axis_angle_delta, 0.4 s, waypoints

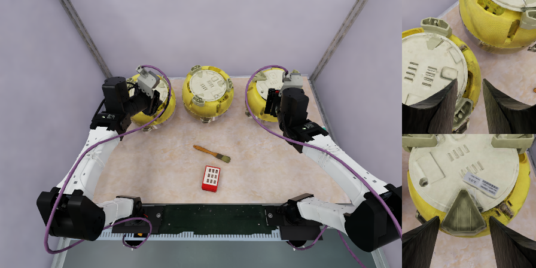R 380 -253 243, 94 -14 -32, -12 -99 7, 60. L 381 209 269, 78 -49 -38, -59 -78 -19, 30. Camera -109 19 852, 50 3 -87, 1 -100 -4

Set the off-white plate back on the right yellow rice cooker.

right position: 0.5 -0.8 -0.7; rotation: 0.20 -0.66 -0.72 6.0; gripper: 1.9
left position: 0.8 0.3 0.0; rotation: 0.93 -0.34 -0.16 3.0; gripper: 3.0
